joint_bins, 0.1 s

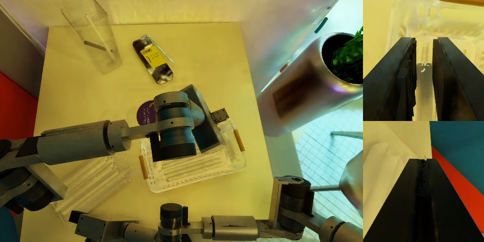R joints 134 -112 -145 -68 11 27 -70, 162 233 65, 24 88 -41, 11 39 91, 0. L joints 7 114 -36 -53 -54 75 -15, 357 -165 179, 12 -40 -91, -95 -30 1, 11. Camera 190 -35 750, 32 -8 -94, -9 -99 5

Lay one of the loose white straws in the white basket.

128 128 128 128 128 128 128 0 129 127 146 132 117 112 130 28
